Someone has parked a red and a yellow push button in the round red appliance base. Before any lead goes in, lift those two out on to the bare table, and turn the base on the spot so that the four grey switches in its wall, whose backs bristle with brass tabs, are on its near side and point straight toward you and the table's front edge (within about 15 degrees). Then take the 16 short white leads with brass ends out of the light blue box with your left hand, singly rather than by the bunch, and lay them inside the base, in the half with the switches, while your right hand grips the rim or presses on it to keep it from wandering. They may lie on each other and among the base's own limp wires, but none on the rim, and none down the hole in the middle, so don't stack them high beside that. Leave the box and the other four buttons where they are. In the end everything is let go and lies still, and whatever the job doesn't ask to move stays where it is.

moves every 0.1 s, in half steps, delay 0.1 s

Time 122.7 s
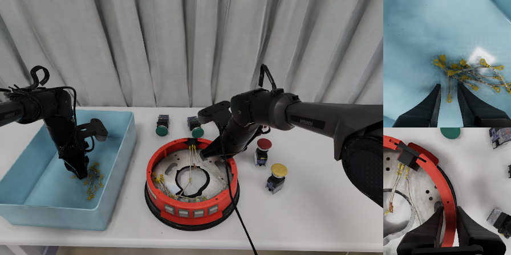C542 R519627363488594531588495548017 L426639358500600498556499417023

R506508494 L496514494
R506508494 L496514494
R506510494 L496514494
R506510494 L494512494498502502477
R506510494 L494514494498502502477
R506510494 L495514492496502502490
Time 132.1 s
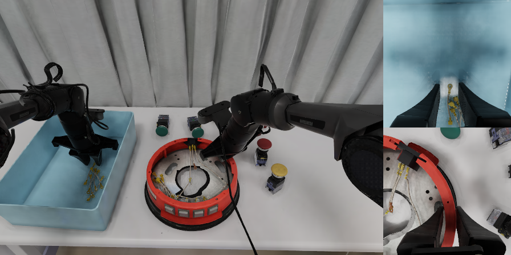C542 R519627363488594531588495548017 L432638367499600507600501492026

R506508494 L500518496
R506508494 L500516496
R506510494 L500514496
R506510494 L500514496498502500474
R506508494 L500514496498502500474
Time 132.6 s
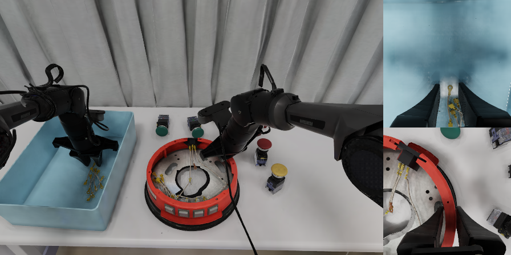C542 R519627363488594531588495548017 L432639367500600507600501492013

R506510494 L498512496496502500488
R506510494 L496512496496500502494
R506508494 L496512496496500502494
R506510494 L496510496498500500494
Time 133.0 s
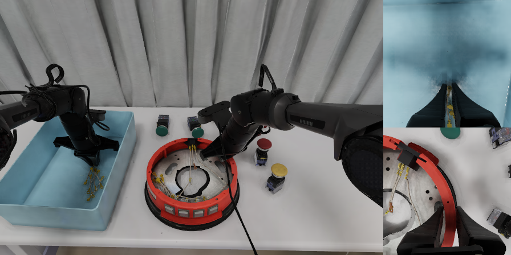C542 R519627363488594531588495548017 L432639367500600508600501491006

R506510494 L496446498506500500494
R506510494 L496382500514500499494
R506510494 L505332488521452489494
R506508494 L512300477525406478494
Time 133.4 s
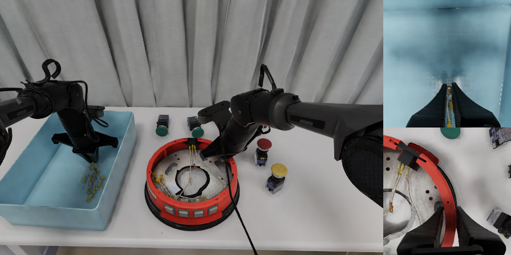C542 R519627363488594531588495548017 L432628367500599512600500495007

R506508494 L544364415510384477494
R506510494 L573438358491388477494
R506510494 L571482368487418483494
R506510494 L550488411497442488494
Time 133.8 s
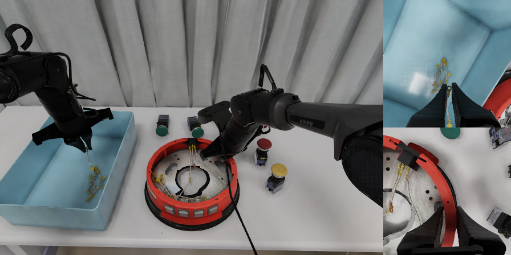C542 R519627363488594531588495548017 L439612353502599514587492548007

R506510494 L520484469504474494494
R506508494 L498488502506494498494
R506510494 L495494510
R506510494 L495494510
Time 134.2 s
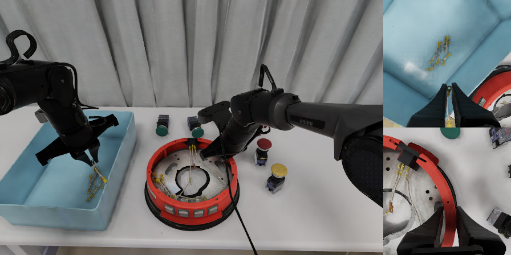C542 R519627363488594531588495548017 L443611345503599513579490561007

R506510494 L495494508
R506510494 L495494508
R506508494 L497494508
R506508494 L497494508
R506510494 L498494506
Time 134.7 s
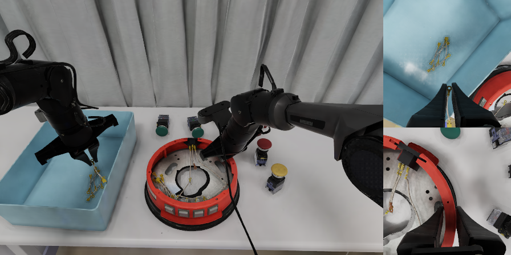C542 R519627363488594531588495548017 L443611346503599514579489560007

R506510494 L498496504
R506510494
R506510494
R506508494
R506508494 L560492506504514502494
R506510494 L622484510506528504494
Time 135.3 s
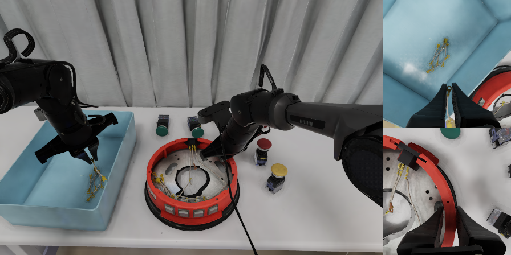C542 R519627363488594531588495548017 L444611347503599515579489560007

R506508494 L666492509506536504494
R506508494 L676506501506538506494
R506508494 L658520498504534506494
R506510494 L642526499505532508494
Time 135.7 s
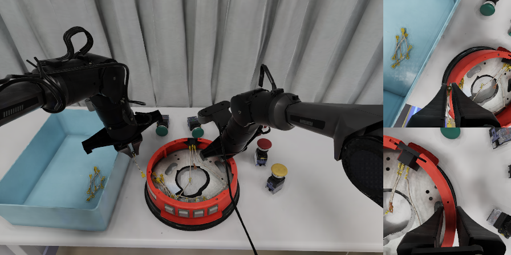C542 R519627363488594531588495548017 L470609349505598519590487542007

R506510494 L579534491499518508494
R506510494 L523538481494504508494
R506510494 L475554478485496511494
R506510494 L455572479479496515494
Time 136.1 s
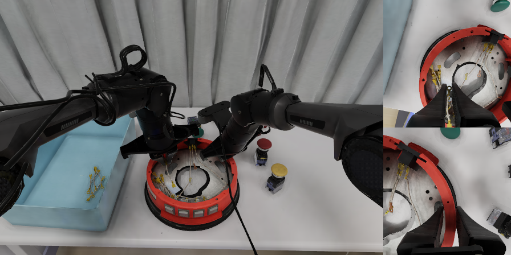C542 R519627363488594531588495548017 L483616348504598517594491533007

R506510494 L463574486485498511494
R506508494 L479564491494500506494
R506508494 L491536491
R506510494 L496516494
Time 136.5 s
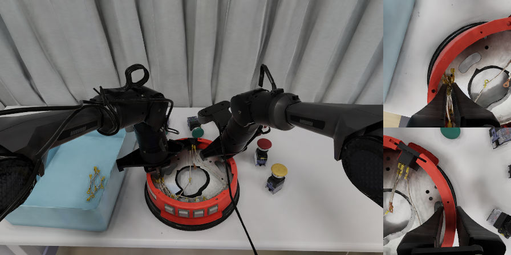C542 R519627363488594531588495548017 L479626347500599512594496534007

R506510494 L496500498
R506508494 L498492500
R506510494 L498492500
R506510494 L496494498
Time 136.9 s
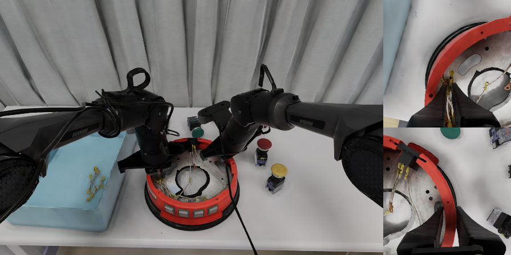C542 R519627363488594531588495548017 L480627348501599513594495534007

R506510494 L494496494498500504514
R506510494 L494496494496500504506
R506508494 L494496494
R506508494 L493496492
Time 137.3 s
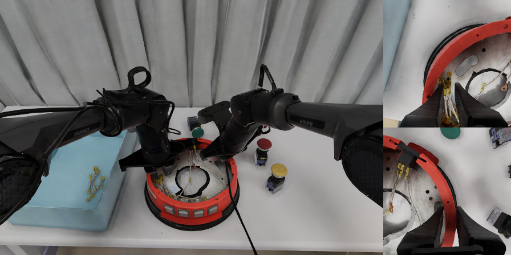C542 R519627363488594531588495548017 L480626348500599512594496534013

R506510494 L494496494
R506510494 L496498498
R506508494 L496496498
R506510494 L506432504514500493500
R506510494 L517368511529500484500
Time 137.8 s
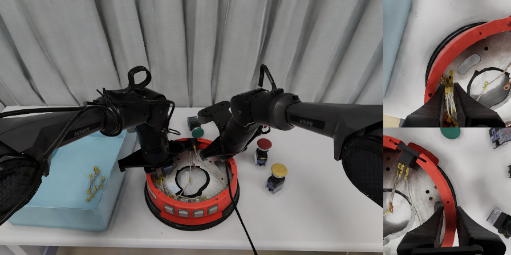C542 R519627363488594531588495548017 L480625348500599512594496534012

R506510494 L434382492519542491500
R506508496 L348428470504582502500
R506510494 L312484460495602510500
R506508494 L324510463495600508500
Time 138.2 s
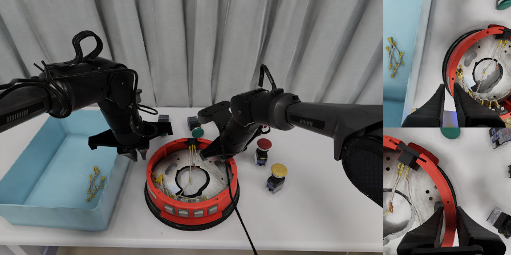C542 R519627363488594531588495548017 L460609345506599516600494502012

R506508494 L362528469498594502510
R506510494 L387542477500592498510
R506510494 L419568485502580496505
R506510494 L444586490504570494500
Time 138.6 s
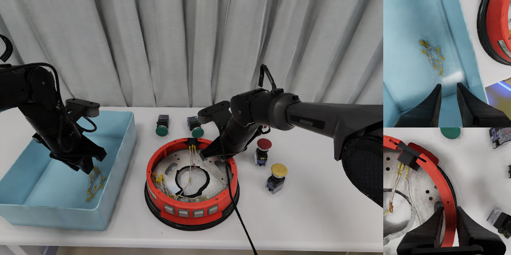C542 R519627363488594531588495548017 L439613340509599509590495457022

R506510494 L484598497505528492500
R506508494 L516610501501490492500
R506508494 L528598504499478492500
R506510494 L528582504498482494500
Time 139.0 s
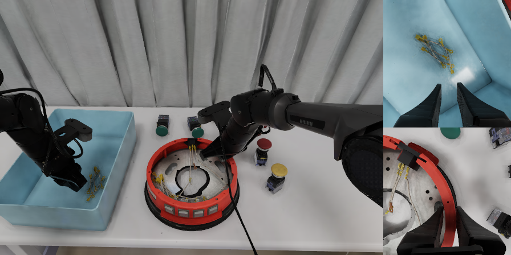C542 R519627363488594531588495548017 L434626338512599509581496442022

R506510494 L522552503498490494500
R506508494 L518532501498492494500
R506510494 L514522499498494494500
R506510494 L514518497498494494500
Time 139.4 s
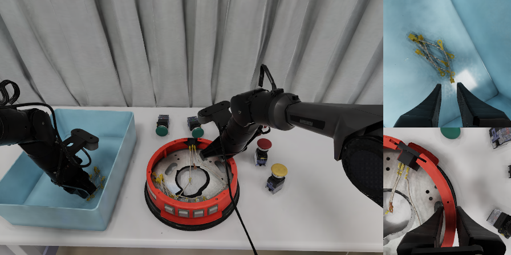C542 R519627363488594531588495548017 L435632339512599510583496445022

R506510494 L514518497498494494500
R506508494 L512518497498494494500
R506508494 L510514497498496496500
R506510494 L506510498
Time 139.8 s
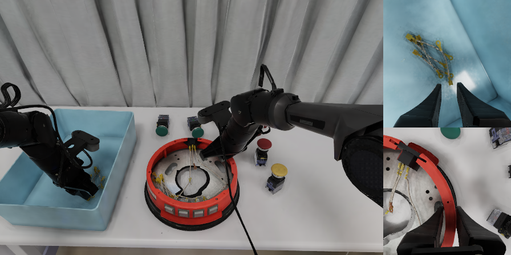C542 R519627363488594531588495548017 L436633339513599510584494446022

R506510494 L504504498
R506508494
R506508494
R506510494
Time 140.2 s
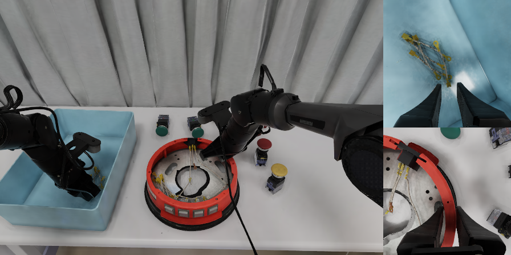C542 R519627363488594531588495548017 L437634339514599510584493447022

R506510494 L500510502
R506508494 L500520502
R506508494 L500530500
R506510494 L500532498
R506510494 L500524500
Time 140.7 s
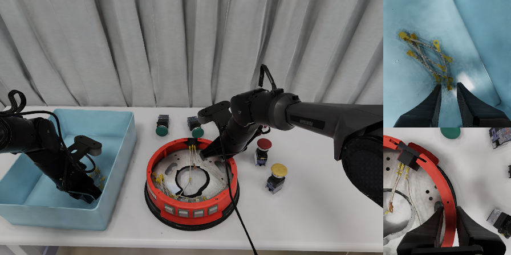C542 R519627363488594531588495548017 L437638339514599510585493448022

R506508494 L500516500
R506508494 L500514496
R506510494 L500512494
R506510494 L500512494
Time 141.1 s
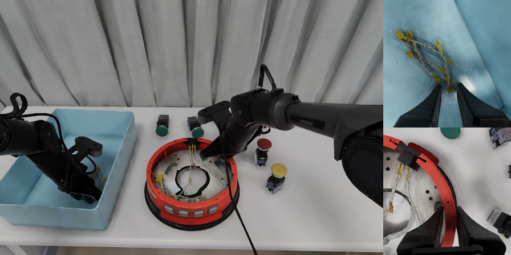C542 R519627363488594531588495548017 L437638339514598511585493448022

R506508494 L500512494
R506508494 L500512494496500502478
R506510494 L500512494496500502478
R506510494 L501510492496500502492
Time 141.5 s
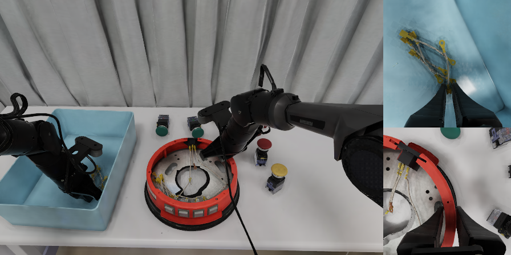C542 R519627363488594531588495548017 L437638340514598511585494448006

R506508494 L501510492496502502495
R506508494 L499510492496502502495
R506510494 L501510492496502500495
R506510494 L496448496
R506508494 L494386500
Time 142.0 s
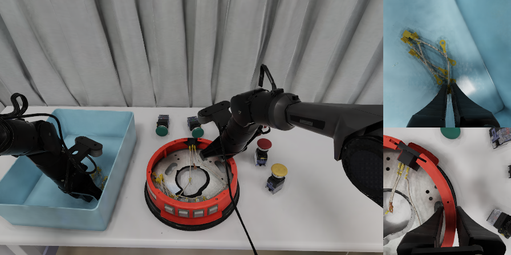C542 R519627363488594531588495548017 L437638339514598511585493448006

R506510494 L494374502494452500495
R506510494 L491380509496402500495
R506510494 L497402510494368498495
R506508494 L505408510494358498495
